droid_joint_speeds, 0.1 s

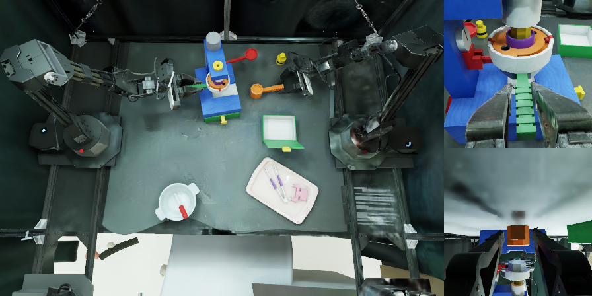R joints -70 14 49 82 56 -148, 212 -201 25, -16 81 -56, -98 -19 1, 35. L joints 34 4 60 27 -53 -11, 161 89 118, 20 -95 -24, -98 -21 0, 16. Camera -300 20 983, 27 -1 -96, 1 -100 1

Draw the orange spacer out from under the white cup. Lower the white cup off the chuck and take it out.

[0.00, 0.00, 0.00, 0.00, 0.00, 0.00, 0.41, 0.00, 0.00, 0.00, 0.00, 0.00, 0.00, 1.00]
